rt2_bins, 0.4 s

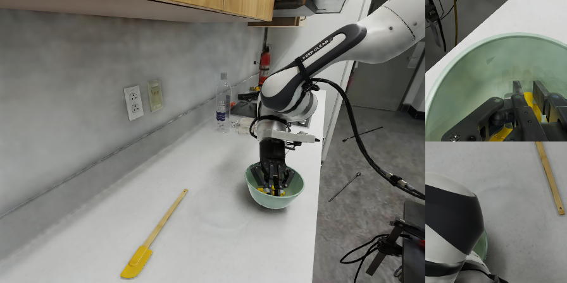R 510 85 42, -42 58 -70, 64 73 22, 19. Camera 362 540 456, 56 -68 -47, -77 -64 1

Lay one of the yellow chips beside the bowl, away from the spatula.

0 127 128 128 128 128 128 199
